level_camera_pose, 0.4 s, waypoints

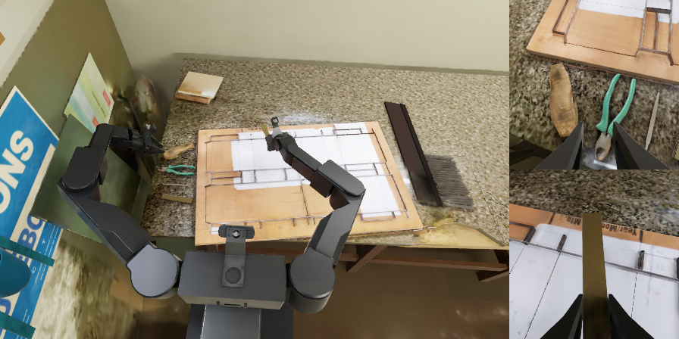R 99 994 841, -27 67 70, 94 2 34, 23. L -374 950 743, 67 70 23, 32 1 -95, 27. Camera 1088, 2 83 56, 100 -2 0
R525749460473567570594502534023 L407738436567570523532501405027

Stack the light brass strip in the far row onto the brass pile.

R495750437453567557578501563011 L407738436567570523532501405028
